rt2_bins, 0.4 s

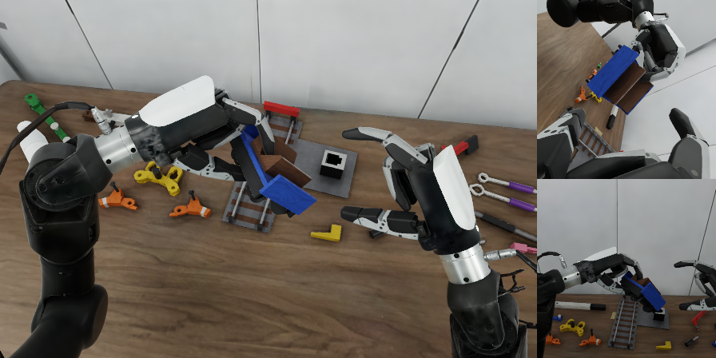R 417 -114 313, 19 94 -29, 59 12 80, 89, tips -15 97 180, -12 211 172, -12 129 110, -34 125 105, -51 127 109. L 433 2 301, -34 -76 -56, 54 -64 54, 30, tips 53 130 170, 49 182 163, 41 132 105, 62 128 97, 78 128 96. Camera 170 -50 759, 46 6 -88, 12 -99 -1

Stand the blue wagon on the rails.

0 112 138 162 84 95 148 36 128 128 128 128 128 128 128 128 128 128 128 128 128 128 128 110 125 160 107 132 105 255 128 128 128 128 128 128 128 128 128 128 128 128 128 128 128
